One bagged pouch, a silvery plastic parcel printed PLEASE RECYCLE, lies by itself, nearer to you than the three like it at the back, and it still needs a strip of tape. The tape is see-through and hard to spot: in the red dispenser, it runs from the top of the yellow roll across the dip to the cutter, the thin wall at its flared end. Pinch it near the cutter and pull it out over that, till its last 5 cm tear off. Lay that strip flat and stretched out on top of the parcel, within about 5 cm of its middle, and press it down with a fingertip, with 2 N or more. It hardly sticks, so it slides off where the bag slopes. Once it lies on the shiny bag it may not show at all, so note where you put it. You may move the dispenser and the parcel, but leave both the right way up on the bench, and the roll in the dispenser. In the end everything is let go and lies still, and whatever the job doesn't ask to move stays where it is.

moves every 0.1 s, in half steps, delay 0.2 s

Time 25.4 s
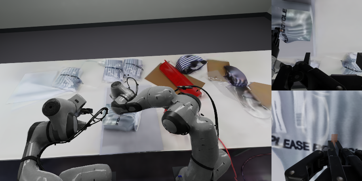C551 R460756397501600498491498400009e544639329 L408689361494589546400497494089e434642214

R496520508
R496520508
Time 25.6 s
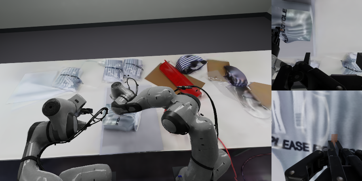C551 R460757397501600498491498400009e543640330 L408689361494589546400497494089e434642214

R496520508
R496520508
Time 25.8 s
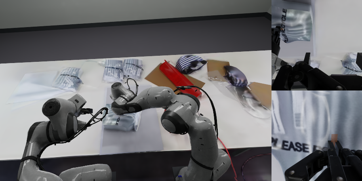C551 R460758397501600498491498400009e543640330 L408689361494589546400497494089e434642214

R498520508
R500500500500500500492
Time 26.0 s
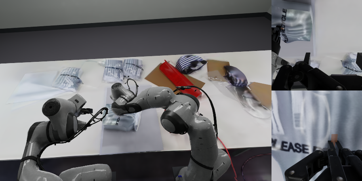C551 R460759397501600498491498400009e543641330 L408689361494589546400497494089e434642214

R500500500
hold
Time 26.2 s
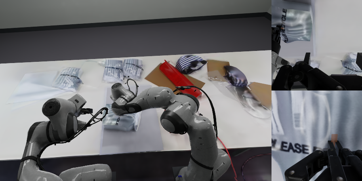C551 R460760397500600498491498400009e543641330 L408689361494589546400497494089e434642214

hold
R500500500500500500517
R500498500500500500517
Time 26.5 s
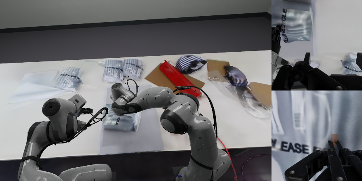C551 R460760397500600498491498400009e543641330 L408689361494589546400497494089e434642214

R500490500500500500516
R502482498500500500507
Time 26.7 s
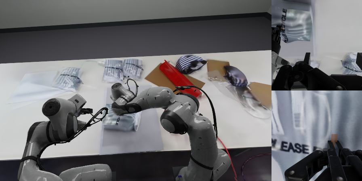C551 R460759397500600498491498400018e543641330 L408689361494589546400497494089e434642214

R502476498
R502470496
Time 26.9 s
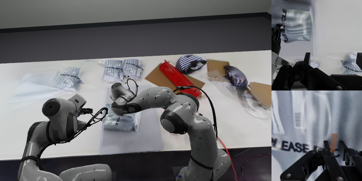C551 R460759397500600498491498400025e543641330 L408689361494589546400497494089e434642214

R502476496500500500475
R502482494500500500475
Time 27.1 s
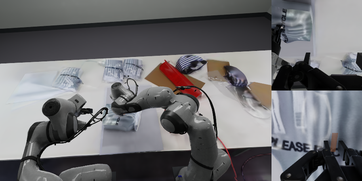C551 R460758398501600498491498400025e543641330 L408689361494589546400497494089e434642214

R502500496500500500479
R502514496500500500488
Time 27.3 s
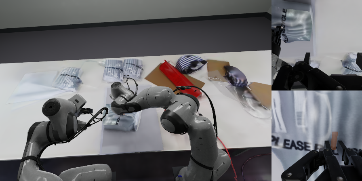C551 R459757398501600498491498400012e543641330 L408689361494589546400497494089e434642214

R500516496
R500524496
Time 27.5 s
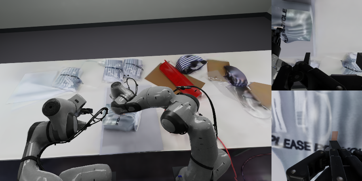C551 R459757398501600498491498400000e543641330 L408689361494589546400497494089e434642214

R500524498
R498524500
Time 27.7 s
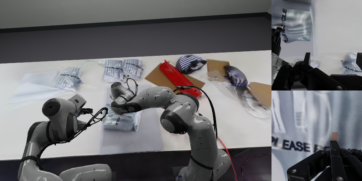C551 R460759397501600497491497400000e542641331 L408689361494589546400497494089e434642214

R498520502
R498524502
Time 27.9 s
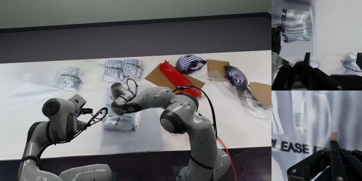C551 R460760397501600497491497400000e542642331 L408689361494589546400497494089e434642214

R498530502
R498534502
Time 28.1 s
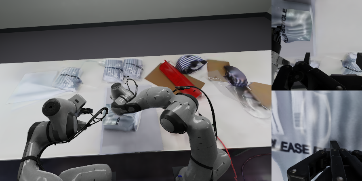C551 R460760397501600497491497400000e542642331 L408689361494589546400497494089e434642214

R498532502
R498532502
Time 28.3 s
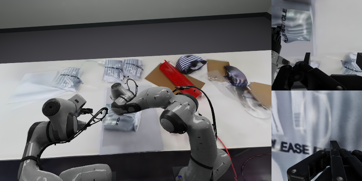C551 R460760397501600497491497400000e542642331 L408689361494589546400497494089e434642214

R498532502
R498532502
R498532502
R498532502
R498530502
R498530502
R498530502
R498500500
R500470500
R502434500502500502540
R506400498502500500540
R516378493500500500540
